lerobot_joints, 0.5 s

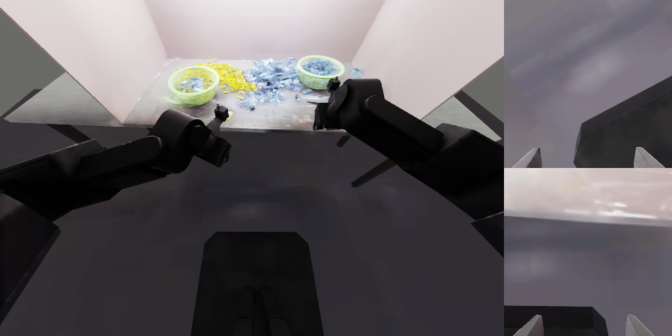R joints -48 38 58 -105 -45 -52 89, 585 -214 84, 34 0 -94, 2 -100 0, 45. L joints 47 -40 -69 128 44 49 -88, 464 128 86, 31 -17 -94, -47 -88 0, 52. Torso joints 120. Base. Camera 219 24 441, 49 0 -87, 1 -100 0
{"right_j1.pos": -48.4, "right_j2.pos": 38.2, "right_j3.pos": 57.6, "right_j4.pos": -105.4, "right_j5.pos": -45.2, "right_j6.pos": -52.5, "right_j7.pos": 88.5, "right_grip.pos": 45, "left_j1.pos": 46.5, "left_j2.pos": -39.6, "left_j3.pos": -69.2, "left_j4.pos": 128.0, "left_j5.pos": 44.4, "left_j6.pos": 49.3, "left_j7.pos": -87.8, "left_grip.pos": 52, "t1.pos": 120.0, "forward.pos": 0.0, "left.pos": 0.0, "turn_left.pos": 0.0}

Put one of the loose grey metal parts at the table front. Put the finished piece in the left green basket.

{"right_j1.pos": -48.4, "right_j2.pos": 38.2, "right_j3.pos": 57.6, "right_j4.pos": -105.4, "right_j5.pos": -45.2, "right_j6.pos": -52.5, "right_j7.pos": 88.5, "right_grip.pos": 45, "left_j1.pos": 46.5, "left_j2.pos": -39.6, "left_j3.pos": -69.2, "left_j4.pos": 128.0, "left_j5.pos": 44.4, "left_j6.pos": 49.3, "left_j7.pos": -87.9, "left_grip.pos": 52, "t1.pos": 120.0, "forward.pos": 25.1, "left.pos": 0.9, "turn_left.pos": 0.0}
